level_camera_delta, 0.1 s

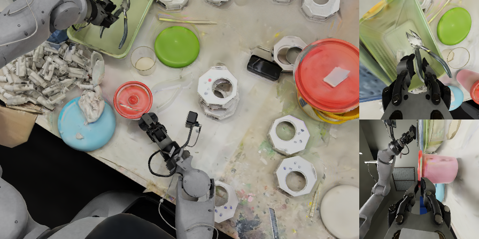R -101 1048 209, -59 0 80, -1 100 0, 5. L -203 1026 515, 39 86 32, 64 -1 -77, 16. Camera 1167, 0 98 19, 100 0 0

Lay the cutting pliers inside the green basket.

R495504509499497499495 L495504509501500500484
